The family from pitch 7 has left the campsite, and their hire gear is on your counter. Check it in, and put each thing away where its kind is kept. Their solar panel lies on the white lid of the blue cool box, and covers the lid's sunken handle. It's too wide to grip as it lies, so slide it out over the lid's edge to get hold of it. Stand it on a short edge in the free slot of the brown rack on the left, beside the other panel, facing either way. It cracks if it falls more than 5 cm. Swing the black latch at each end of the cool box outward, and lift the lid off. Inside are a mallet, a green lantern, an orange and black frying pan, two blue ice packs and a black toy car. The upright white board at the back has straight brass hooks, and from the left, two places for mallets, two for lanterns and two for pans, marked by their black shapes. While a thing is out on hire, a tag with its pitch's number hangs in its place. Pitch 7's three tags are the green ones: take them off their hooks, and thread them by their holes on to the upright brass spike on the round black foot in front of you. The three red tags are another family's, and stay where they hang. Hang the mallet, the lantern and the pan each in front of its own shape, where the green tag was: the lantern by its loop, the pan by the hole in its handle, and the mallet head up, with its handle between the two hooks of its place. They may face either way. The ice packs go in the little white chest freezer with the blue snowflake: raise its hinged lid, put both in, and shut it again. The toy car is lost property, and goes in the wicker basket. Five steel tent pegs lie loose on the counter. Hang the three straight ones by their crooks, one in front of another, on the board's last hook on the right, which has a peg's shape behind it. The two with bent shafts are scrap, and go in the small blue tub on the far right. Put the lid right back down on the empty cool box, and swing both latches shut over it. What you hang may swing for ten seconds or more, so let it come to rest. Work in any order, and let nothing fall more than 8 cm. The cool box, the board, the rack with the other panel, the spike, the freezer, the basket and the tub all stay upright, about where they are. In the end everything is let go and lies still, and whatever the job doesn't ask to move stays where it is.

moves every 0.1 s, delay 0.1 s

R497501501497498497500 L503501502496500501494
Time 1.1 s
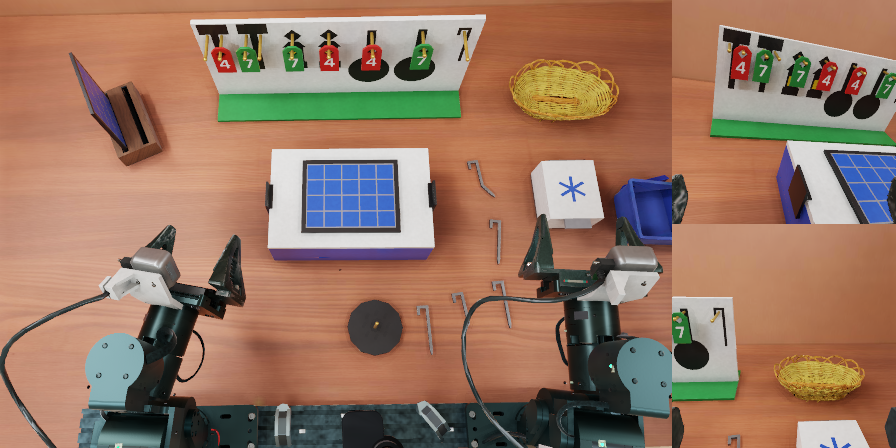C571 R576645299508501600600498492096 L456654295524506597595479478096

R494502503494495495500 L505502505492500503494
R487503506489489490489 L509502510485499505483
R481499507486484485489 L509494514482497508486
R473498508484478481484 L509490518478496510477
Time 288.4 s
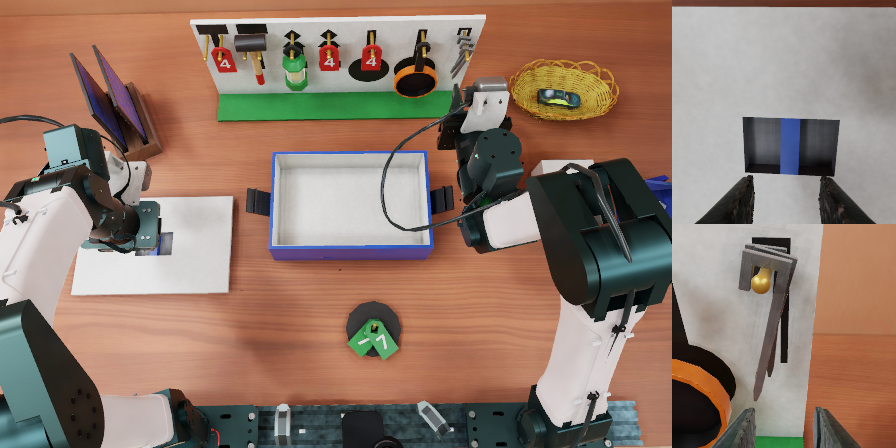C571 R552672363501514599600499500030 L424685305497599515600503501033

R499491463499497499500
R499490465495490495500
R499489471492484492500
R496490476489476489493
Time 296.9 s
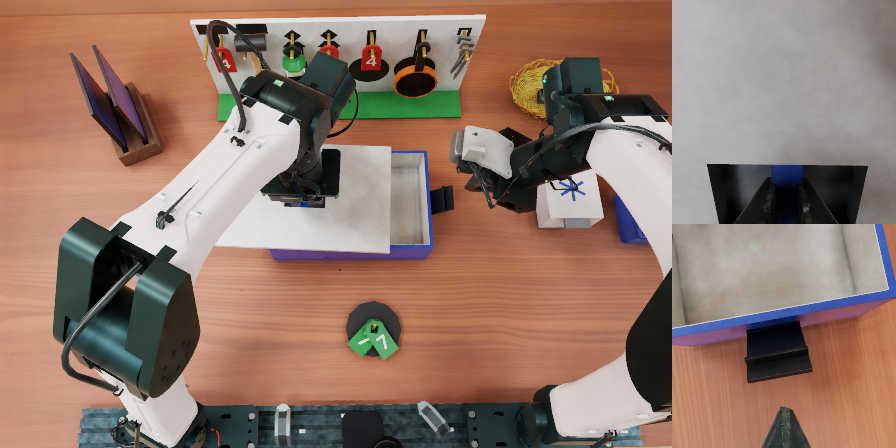C571 R550673320455589511519498598000 L490671317501600504600499494012

L539499511505494500490
L520507507504495501490
L507512507504495501490
L501507506503496501490
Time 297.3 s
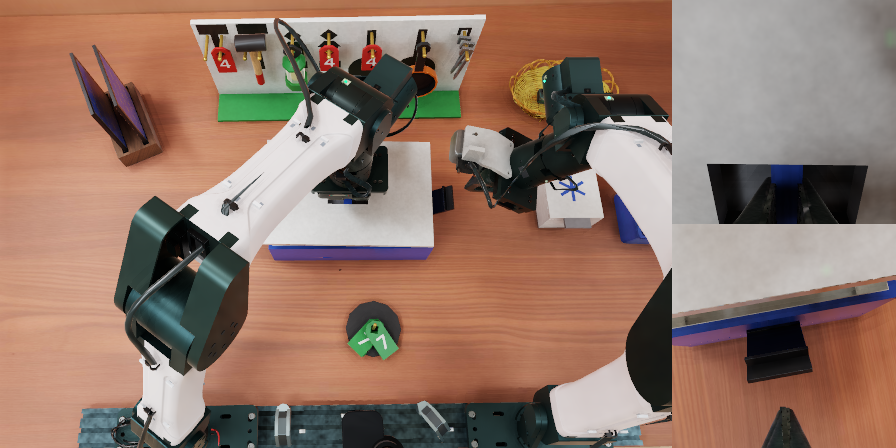C571 R550673320455589511519498598000 L503674319501600506600500498012

L497503502502498501490
L495502498
L495501498
L495501498
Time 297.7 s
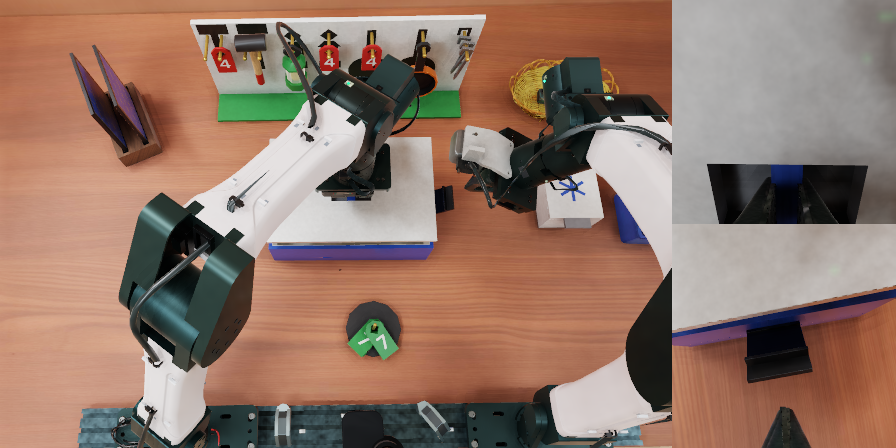C571 R550673320455589511519498598000 L504675320501600507600499499012

L495500498
L496499499
L498497500
L499495501
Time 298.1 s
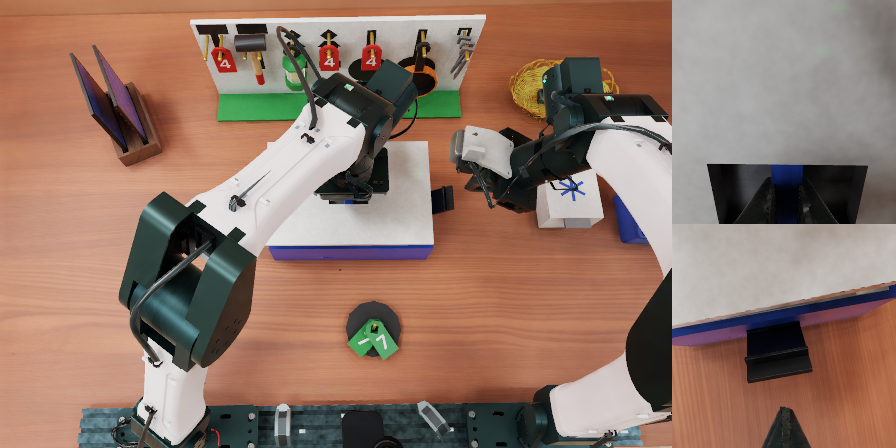C571 R550673320455589511519498598000 L503677320499600506600501499012

L500495501
L500495500
L500495500
L500495500
L501494501
L501495501
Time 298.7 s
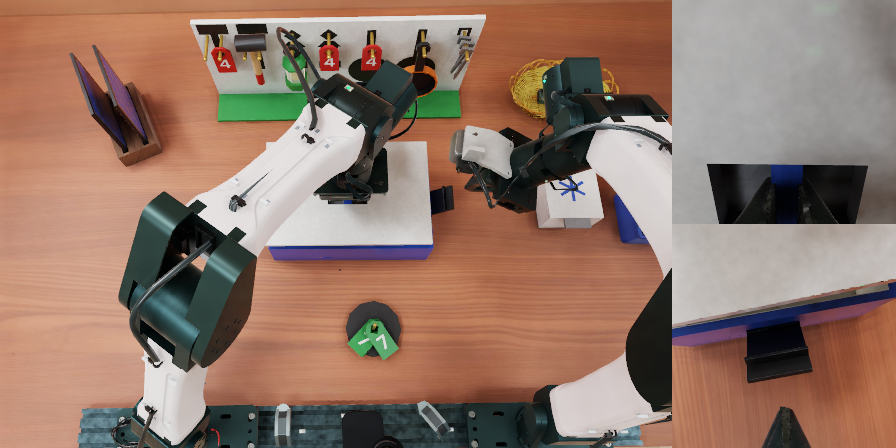C571 R550673320455589511519498598000 L503677320499600507600501500012

L501496501
L500497500
L500498500
L501502499500500501490
